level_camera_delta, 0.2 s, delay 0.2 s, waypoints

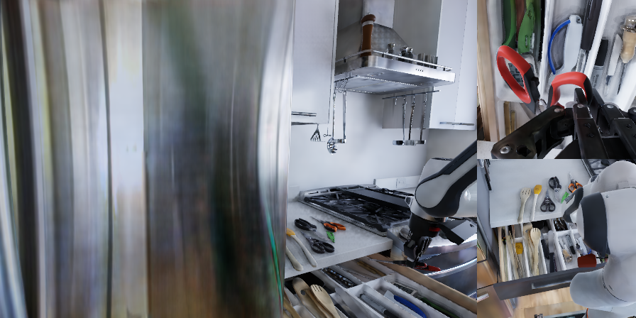R 560 393 697, -6 98 17, -86 3 -50, 10. Camera 427, 0 10 99, 100 -2 0

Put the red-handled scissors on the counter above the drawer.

R479407488505507507490
